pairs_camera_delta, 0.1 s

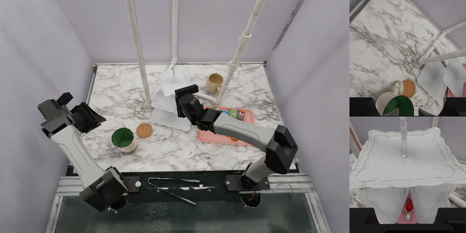R 31 -45 916, -33 -48 81, 93 -30 20, 27. L -308 24 809, 22 -26 94, 77 -55 -33, 32. Camera 961, 0 -49 -87

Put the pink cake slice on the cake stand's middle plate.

R: position x=+2 y=+3 z=+13 rotation rx=-0.6 ry=+0.5 rz=-0.4 grip=-6 | L: rotation rx=+0.1 ry=+0.0 rz=+0.0 grip=+1
